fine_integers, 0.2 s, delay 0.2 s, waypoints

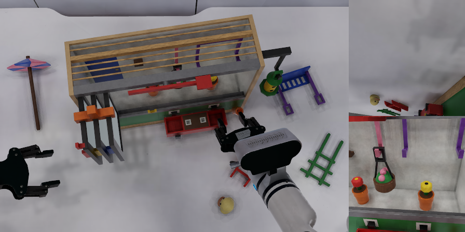R 376 -113 106, 77 25 -59, 30 -96 -3, 38. L 281 240 142, 21 -84 -50, 95 30 -10, 54. Camera 156 4 868, 30 0 -96, -1 -100 0
37638,-11270,10579,-26391,-3787,-13334,3810,28117,23960,14199,12641,18245,-8418,5362

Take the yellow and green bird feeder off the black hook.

37774,-16572,11410,-25171,-4285,-14780,4902,28111,23959,14193,12654,18248,-8403,5402
